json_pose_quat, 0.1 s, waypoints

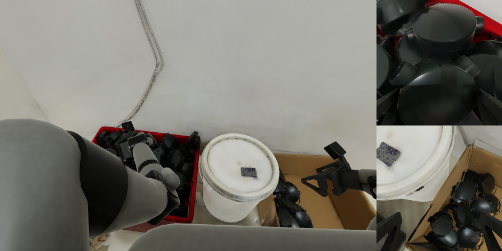R 403 -354 393, 51 44 -74, 52 -84 -13, 89. L 588 322 276, 54 35 -77, 50 -86 -4, 84. Base. Camera 66 62 951, 71 1 -70, 3 -100 1
{"right": {"position": [0.403, -0.354, 0.393], "rotation": [0.157, -0.903, -0.232, -0.325], "gripper": 0.089}, "left": {"position": [0.588, 0.322, 0.276], "rotation": [0.110, -0.909, -0.239, -0.324], "gripper": 0.084}, "base": [0.000, 0.000, 0.000]}

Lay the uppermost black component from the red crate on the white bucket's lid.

{"right": {"rotation": [0.157, -0.902, -0.232, -0.327]}, "left": {"position": [0.590, 0.316, 0.318], "rotation": [0.099, -0.927, -0.190, -0.308], "gripper": 0.060}}
